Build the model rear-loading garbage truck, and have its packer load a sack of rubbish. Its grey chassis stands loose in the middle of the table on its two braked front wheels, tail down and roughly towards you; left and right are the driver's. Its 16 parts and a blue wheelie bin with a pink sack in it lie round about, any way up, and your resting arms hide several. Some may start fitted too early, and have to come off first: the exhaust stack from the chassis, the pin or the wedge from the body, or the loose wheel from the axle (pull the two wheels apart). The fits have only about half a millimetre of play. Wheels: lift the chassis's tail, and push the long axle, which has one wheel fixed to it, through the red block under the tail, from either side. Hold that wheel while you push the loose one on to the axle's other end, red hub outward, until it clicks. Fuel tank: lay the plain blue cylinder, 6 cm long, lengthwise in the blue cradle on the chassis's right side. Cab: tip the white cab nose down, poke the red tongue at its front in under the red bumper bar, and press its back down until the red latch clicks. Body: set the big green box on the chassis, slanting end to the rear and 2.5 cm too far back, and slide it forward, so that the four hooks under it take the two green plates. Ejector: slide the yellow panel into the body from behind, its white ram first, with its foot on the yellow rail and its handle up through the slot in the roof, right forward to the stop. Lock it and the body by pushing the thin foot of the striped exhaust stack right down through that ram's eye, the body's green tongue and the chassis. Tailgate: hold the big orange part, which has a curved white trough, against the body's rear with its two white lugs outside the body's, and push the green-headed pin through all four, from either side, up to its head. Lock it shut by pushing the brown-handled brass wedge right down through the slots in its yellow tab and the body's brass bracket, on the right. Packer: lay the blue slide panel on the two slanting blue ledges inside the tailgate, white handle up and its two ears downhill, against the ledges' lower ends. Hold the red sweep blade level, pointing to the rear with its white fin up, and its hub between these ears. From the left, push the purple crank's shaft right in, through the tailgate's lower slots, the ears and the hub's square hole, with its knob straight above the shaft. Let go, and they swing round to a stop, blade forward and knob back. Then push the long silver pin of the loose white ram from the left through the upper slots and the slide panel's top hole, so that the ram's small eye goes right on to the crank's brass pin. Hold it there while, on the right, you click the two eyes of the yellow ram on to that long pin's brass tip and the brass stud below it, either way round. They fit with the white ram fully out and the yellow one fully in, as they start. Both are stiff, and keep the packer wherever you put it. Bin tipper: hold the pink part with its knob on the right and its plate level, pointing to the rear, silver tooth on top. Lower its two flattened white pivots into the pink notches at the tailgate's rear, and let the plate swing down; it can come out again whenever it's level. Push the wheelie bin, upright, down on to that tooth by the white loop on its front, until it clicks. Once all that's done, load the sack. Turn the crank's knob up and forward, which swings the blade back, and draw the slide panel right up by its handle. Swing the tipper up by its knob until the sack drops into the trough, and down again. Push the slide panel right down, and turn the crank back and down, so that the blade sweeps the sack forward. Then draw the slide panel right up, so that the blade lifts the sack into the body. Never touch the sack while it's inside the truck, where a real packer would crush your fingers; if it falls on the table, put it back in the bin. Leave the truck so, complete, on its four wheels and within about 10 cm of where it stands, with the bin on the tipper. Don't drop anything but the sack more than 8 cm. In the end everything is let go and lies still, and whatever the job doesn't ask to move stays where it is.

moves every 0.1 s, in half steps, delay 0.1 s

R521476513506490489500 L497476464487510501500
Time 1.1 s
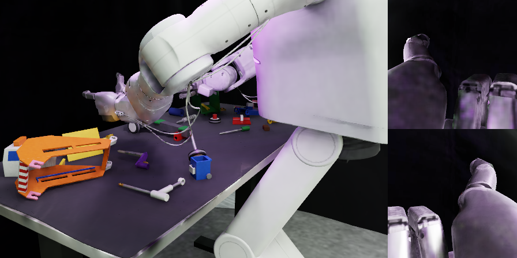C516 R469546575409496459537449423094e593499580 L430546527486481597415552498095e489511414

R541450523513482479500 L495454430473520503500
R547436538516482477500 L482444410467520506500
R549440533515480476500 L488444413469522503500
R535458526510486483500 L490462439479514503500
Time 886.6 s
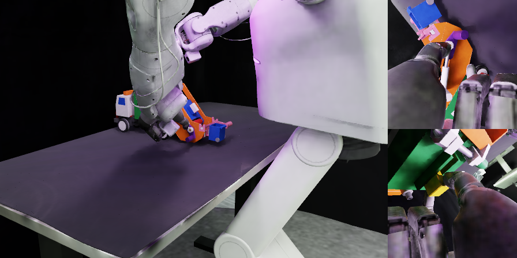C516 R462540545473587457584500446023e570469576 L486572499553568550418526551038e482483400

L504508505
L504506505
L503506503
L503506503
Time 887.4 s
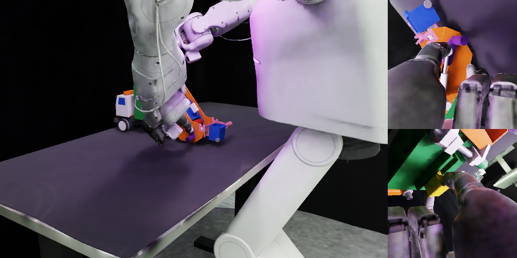C516 R462540545473587457584500446023e570469576 L488575500553568550418526551037e482485402

L503506503
L502506504
L502506504
L503504503
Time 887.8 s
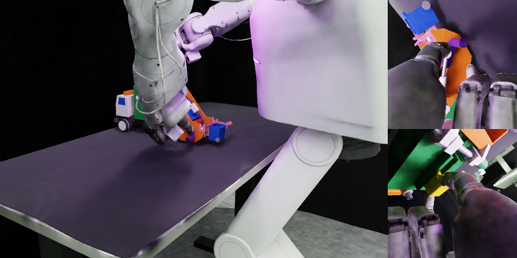C516 R462540545473587457584500446023e570469576 L488576501553568550418526551037e482485403

hold
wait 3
L501502502
L503504503
L503504503
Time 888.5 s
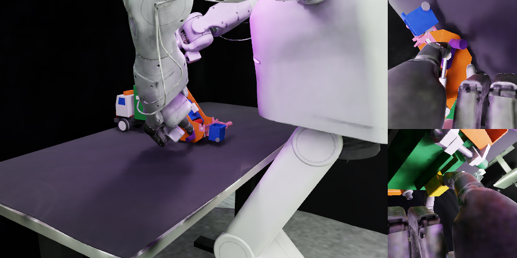C516 R462540545473587457584500446023e570469576 L489577501553568550418526551037e481486404

L504506505
L504506505
L505504502
L503504503
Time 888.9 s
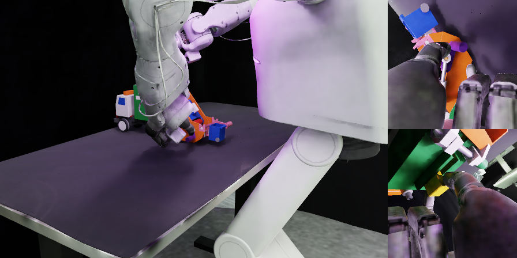C516 R462540545473587457584500446023e570469576 L490577502553568550418526551037e481487405

L504506505
L504506505
L505506502
L503504503
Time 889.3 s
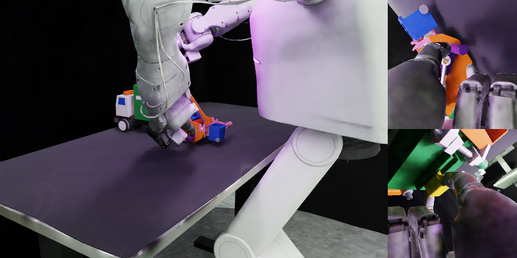C516 R462540545473587457584500446023e570469576 L491579503553568550418526551037e481487406

L504504505
L504506505
L503506503
L503504503
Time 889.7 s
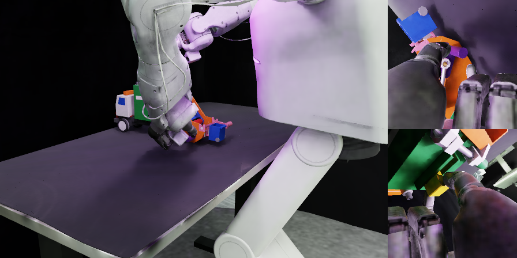C516 R462540545473587457584500446023e570469576 L491580503553568550418526551037e481488407

L504504505
L504506505
L503506503
L503506503
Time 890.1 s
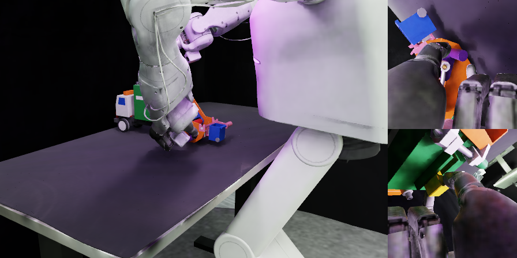C516 R462540545473587457584500446023e570469576 L492581504553568550418526551037e481489408

L504504505
L504504505
L504506505
L503504503
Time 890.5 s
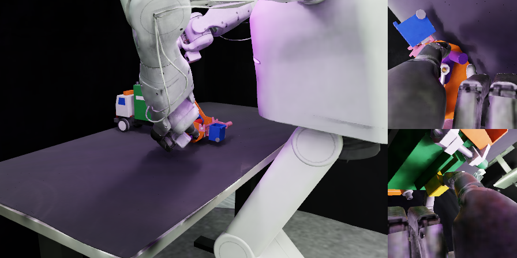C516 R462540545473587457584500446023e570469576 L493582505553568550418526551037e481490409

hold
hold
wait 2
L500500500502500499463
L500500500502500499463
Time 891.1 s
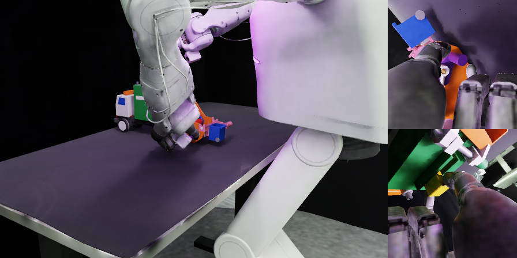C516 R462540545473587457584500446023e570469576 L493582505553568551418526551013e481490409

L500500500500500500489
L500500500500500500489
L499500498500500500489
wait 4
L502498499498500496490
L505496498494500492490
L505496498493500490490
